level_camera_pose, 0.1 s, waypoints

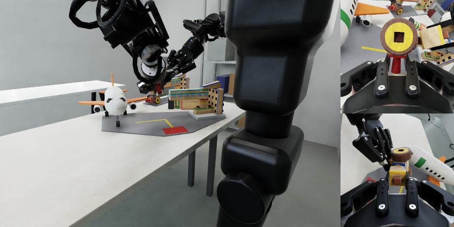R -5 67 758, -69 67 -26, -61 -36 70, 32. L -46 122 717, 3 57 82, 89 -39 24, 31. Camera 296, 0 29 96, 100 0 0
R499517439431567474439464570032 L488530429503557582589461524031

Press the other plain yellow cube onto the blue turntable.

R500518439429566477441462572000 L489530429503557582587458526000
